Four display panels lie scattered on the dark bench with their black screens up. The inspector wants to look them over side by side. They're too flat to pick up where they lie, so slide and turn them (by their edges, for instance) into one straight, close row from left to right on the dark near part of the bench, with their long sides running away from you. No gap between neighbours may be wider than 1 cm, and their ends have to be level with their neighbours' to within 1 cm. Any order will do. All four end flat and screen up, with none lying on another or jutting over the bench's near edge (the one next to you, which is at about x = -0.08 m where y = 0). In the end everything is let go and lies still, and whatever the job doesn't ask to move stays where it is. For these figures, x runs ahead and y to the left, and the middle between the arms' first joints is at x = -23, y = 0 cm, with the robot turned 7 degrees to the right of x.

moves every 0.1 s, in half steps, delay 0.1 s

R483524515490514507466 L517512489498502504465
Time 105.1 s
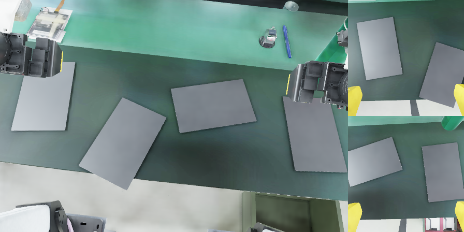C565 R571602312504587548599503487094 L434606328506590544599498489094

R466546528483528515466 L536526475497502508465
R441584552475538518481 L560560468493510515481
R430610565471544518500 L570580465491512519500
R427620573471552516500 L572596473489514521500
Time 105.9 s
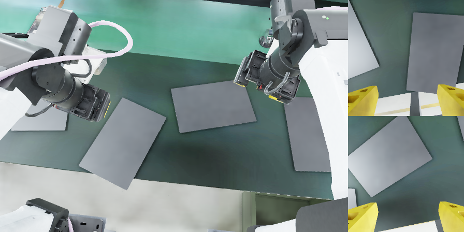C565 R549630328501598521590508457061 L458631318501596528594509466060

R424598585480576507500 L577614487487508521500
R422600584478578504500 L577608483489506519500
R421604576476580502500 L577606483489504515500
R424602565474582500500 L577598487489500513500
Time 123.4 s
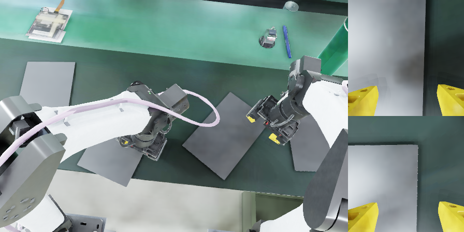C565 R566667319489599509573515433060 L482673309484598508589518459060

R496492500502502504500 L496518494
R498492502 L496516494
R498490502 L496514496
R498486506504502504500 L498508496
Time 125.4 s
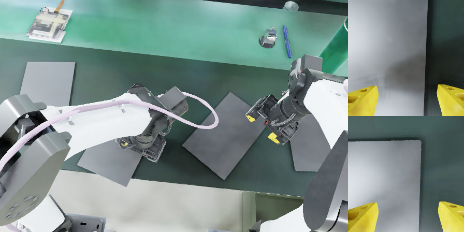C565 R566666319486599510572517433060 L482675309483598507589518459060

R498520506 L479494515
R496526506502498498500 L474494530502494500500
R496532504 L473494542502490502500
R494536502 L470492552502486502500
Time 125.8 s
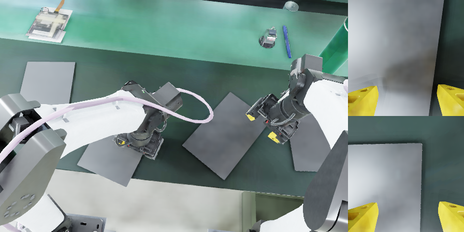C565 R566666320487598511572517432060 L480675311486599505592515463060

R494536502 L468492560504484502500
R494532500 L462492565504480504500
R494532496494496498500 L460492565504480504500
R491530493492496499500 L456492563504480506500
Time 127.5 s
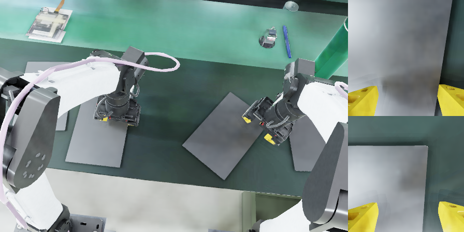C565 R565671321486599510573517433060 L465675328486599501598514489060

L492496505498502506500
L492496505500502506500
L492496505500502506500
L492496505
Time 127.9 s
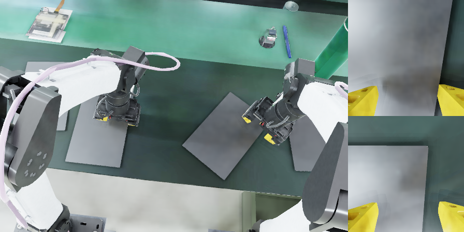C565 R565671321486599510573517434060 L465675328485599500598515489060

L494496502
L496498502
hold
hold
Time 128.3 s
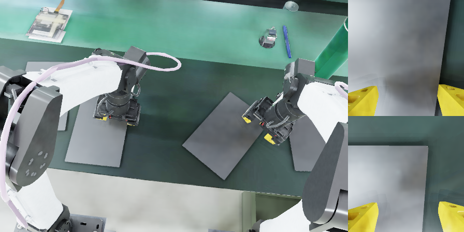C565 R565671321486599510573517434060 L465675328483599501598517488060

hold
hold
hold
L524498500
L546498503502500498500
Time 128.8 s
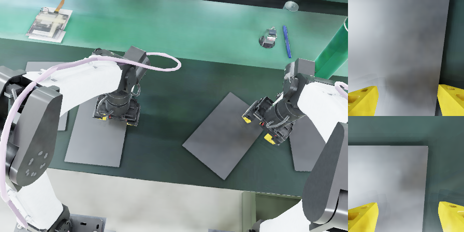C565 R565671321486599510573517434060 L465675329482598501598518488060

L548464505506498496500
L544432503509498491500
L495424486503500484500
L456428469500506474500
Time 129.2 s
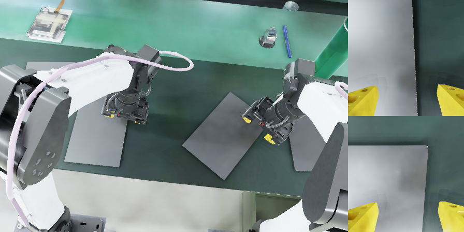C565 R565671321486599510573517434060 L470672329482598503597519486060

L408442450498504468500
L387462438496504464500
L385490436495500460500
L392510441497496458500
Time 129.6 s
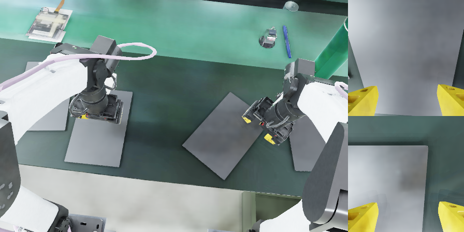C565 R565671321486599510573517434060 L453664323492600502599508490060

R500504500 L421532453497504456500
R500506500 L450544469497512456500
R500510500 L491542491504518464500
R500512502 L514538505508516473500
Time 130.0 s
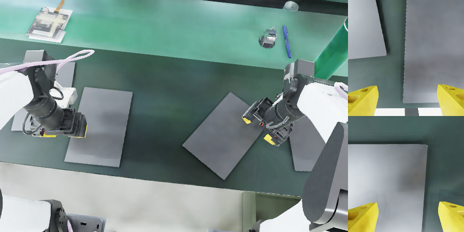C565 R565671320486599510573517434060 L434669314506600495600494497060

R500514504 L525522510511514481500
R500514502 L523508514511508485500
R500514502 L521502515511504487500
R500514502 L521500511507502487500
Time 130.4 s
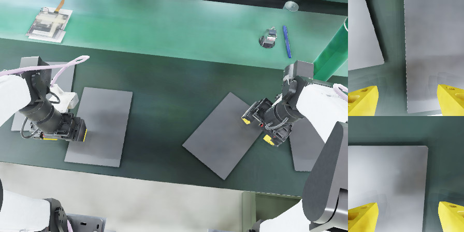C565 R565672320487598511573517434060 L434673314511599495599489491060

R500514502 L519500507507502487500
R500512500 L518500505505500488500
R500510500 L516506503505500490500
R500508500 L512510503504500494500
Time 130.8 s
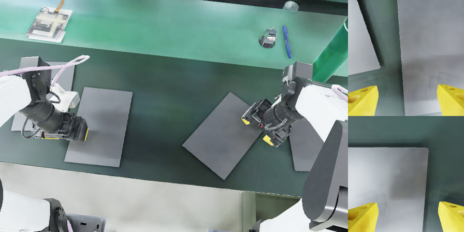C565 R565673320487598511573517434060 L436673314514599496599486490060

R500508500 L506512504
R500508500 L502510504
R500506500 L502510504
L502508502
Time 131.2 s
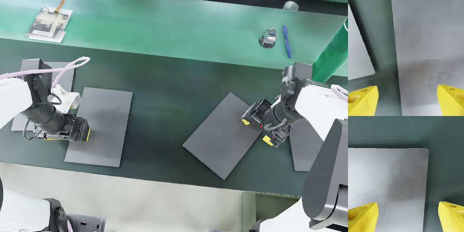C565 R565674320487599511573517434060 L436675315515599497598484490060

L502506502
hold
hold
hold
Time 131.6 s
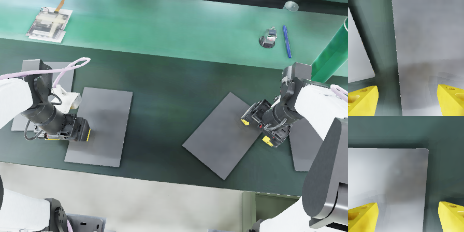C565 R565674320486599510573517434060 L436675315515599498598484490060

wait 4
R501494510502502498500 L506496502502500498500
R500488522504500498500 L510490503504500500500
R494488528 L516492501
R491488537 L524492498
R483490537504494498500 L530492498
R479492540504488500500 L534492498
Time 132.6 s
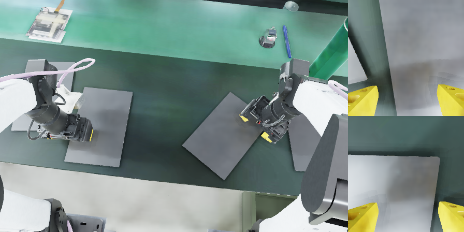C565 R564674324487598511574517434060 L439675315515599499598485488060

R475492540502482500500 L541492509
R471492542502478500500 L546490521500494496500
R467490542502474500500 L548490529500494496500
R463490539502472500500 L549490535502494496500
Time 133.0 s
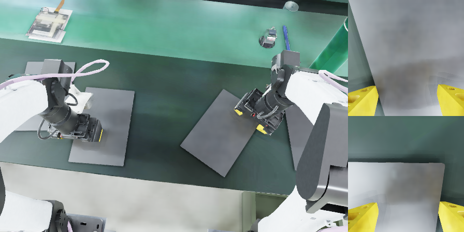C565 R561674329487599510578517440060 L445675316515599498598485487060

R460490537502472500500 L550490535504494498500
R456492537502470502500 L550490535504494498500
R454492535502468502500 L553490536504494496500
R452492535502468502500 L551490537504494496500
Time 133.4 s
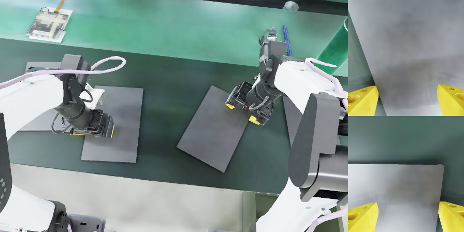C565 R555674335486599509585516450060 L453675318514599497598485487060

R452492533502468502500 L553490536504494496500
R450492532500466502500 L553490538504496496500
R448492530500466502500 L555490538504496496500
R446492528500466502500 L553490538504496496500
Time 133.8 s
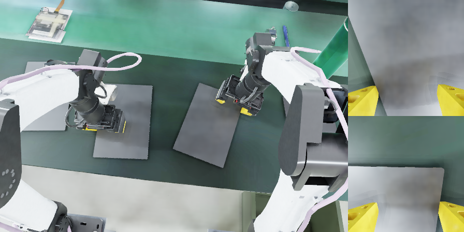C565 R549674341486599507592516463060 L460675322515599496598485487060

R444492524500468502500 L555490538504494498500
R443492520500468504500 L553490538504494498500
R447492516498470504500 L549490537506496498500
R451494513498472504500 L542490533506496498500
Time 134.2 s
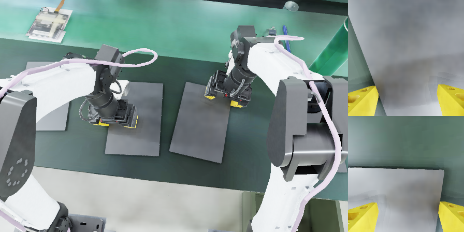C565 R541674345486599505596515477060 L468675325515599496598485487060

R459494509498480504500 L534490526504496498500
R464494504500486504500 L530490522504496498500
R474492500500490504500 L519490517504496498500
R482492499498492504500 L513492515504496498500
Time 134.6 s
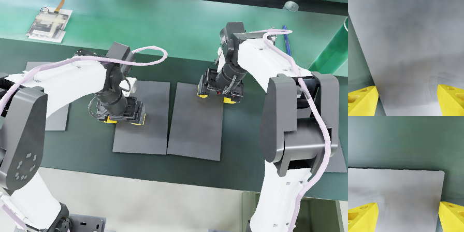C565 R536674346485599504598515484060 L472675327515599496598485488060

R492496495496494504500 L503494510
R497500488494494504500 L494498504502498498500
R497500490496494504500 L494498504
R497500490496496504500 L496498504
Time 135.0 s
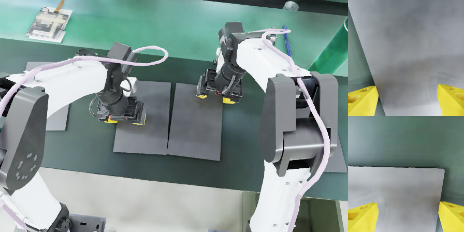C565 R536674346485599503598515486060 L473675327515599496598485488060

R495500492496496504500 L498498504
R495500492496496504500 L498496504
R495500492496496504500 L498498502
R495500492 L498496504
R495500492 L498498504
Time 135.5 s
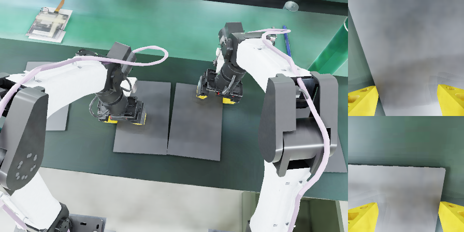C565 R536674346485599502598515487060 L473675327515599496598485489060

R496500494 L498498502
R496500496
hold
hold
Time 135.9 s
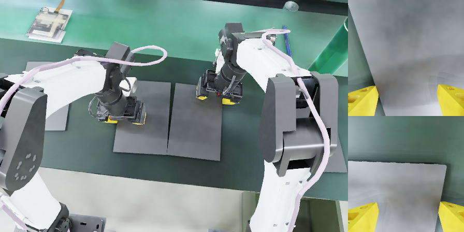C565 R535674345484599501598516488060 L473675327516599496598484489060

hold
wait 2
R522494500504500500500 L480494507
R544486501 L461488511504500500500
R546454505510500499500 L459460515508500499500
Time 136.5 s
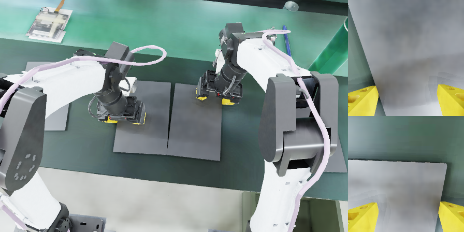C565 R536674345482598501598518488060 L472675328518598497598482489060

R545422509512500495500 L465432514508500501500
R552418494512494495500 L457426519508502503500
R565418485514488495500 L444428526504500504500
R602430467512490493500 L408452534498492506500
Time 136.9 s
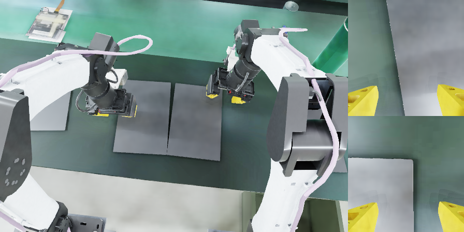C565 R543670344481598501597519487060 L466669332519598501598481489060

R635446455508494493500 L384472534490488507500
R646460444504496494500 L374482535488486507500
R646468442502496494500 L372490535488488505500
R641480446500494494500 L376490535488492505500
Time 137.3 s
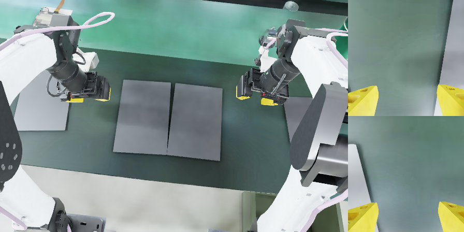C565 R564664339481598503597519486060 L447665340518598504598482499060

R639488448500494494500 L378488536490494505500
R639492450500492494500 L380492538492498505500
R643496452499492492500 L380498534490498503500
R645506452497490492500 L380506532490500503500
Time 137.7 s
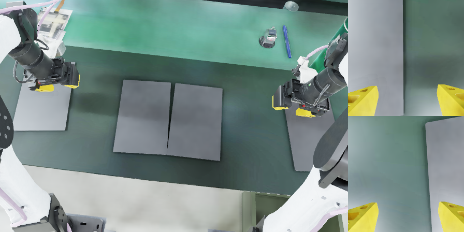C565 R587663331481598503597519483060 L426664348517598504598483507060

R643512448495490492500 L380508534490502503500
R635514449496486494500 L388514530490506503500
R627514451498484494500 L396516527492510501500
R601516459498476494500 L419520518492516501500
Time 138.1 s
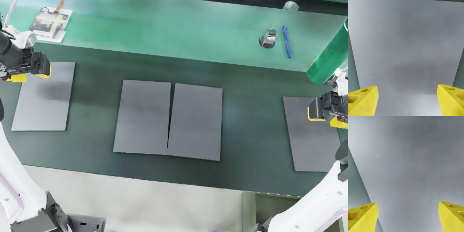C565 R611665324482598504597519482060 L405666357516599505598484509060

R582518464498470494500 L437522510492520501500
R540524473496472496500 L470526494490516499500
R513530479494480498500 L493532484488512497500
R499520486496486498500 L505524482488506497500
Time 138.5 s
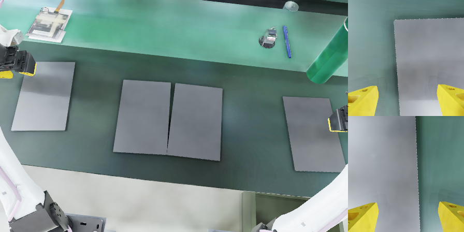C565 R623669319482598503598519491060 L395670360515599505599484503060

R499514490496492496500 L507518483490504499500
R501510492496494496500 L505514486490502499500
R502506494496496496500 L505512488490502499500
R502506494496498496500 L503508490492500501500
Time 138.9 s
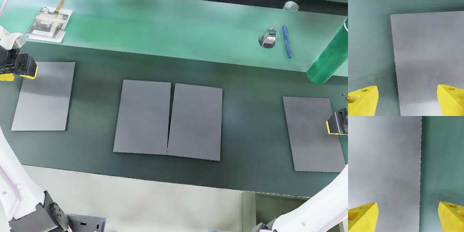C565 R623671318481598502598519494060 L395672359516599503599484501060

R502506494496498496500 L503508490492500501500
R502506494 L503506490492500501500
R500504496 L505506492494500498500
R500508498 L504510494
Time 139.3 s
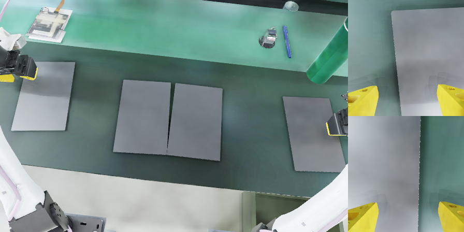C565 R623671318482598500598518494060 L395673358516599501599484501060

R500516500 L502514498
R500516502 L500514502
R500514504 L500514502
R500510504 L500514502
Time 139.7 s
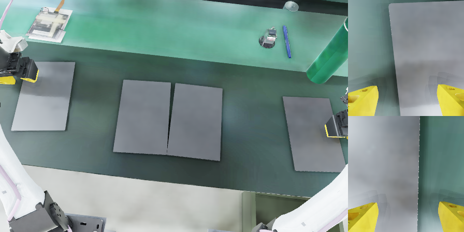C565 R623673317482598500598518495060 L395674357517599499599483502060

R498508502 L500510502
R498506502 L500508502
R498506502 L500506504
R498504502 L500506504
